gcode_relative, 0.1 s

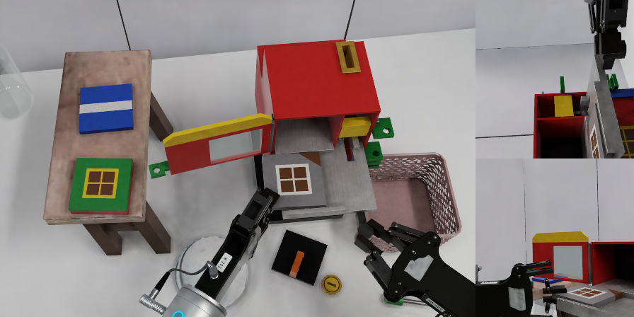R 310 -99 219, 73 68 -3, 68 -73 0, 18. L 365 15 229, 78 -63 0, 0 0 -100, 8. Camera 109 81 834, 46 -6 -88, -12 -99 0

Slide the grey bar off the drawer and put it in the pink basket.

T1 G91 G1 X0.0 Y0.0 Z0.0 A0.0 B0.0 C0.0 S0.0
T2 G91 G1 X-0.3 Y3.1 Z4.4 A0.0 B0.0 C0.0 S0.0
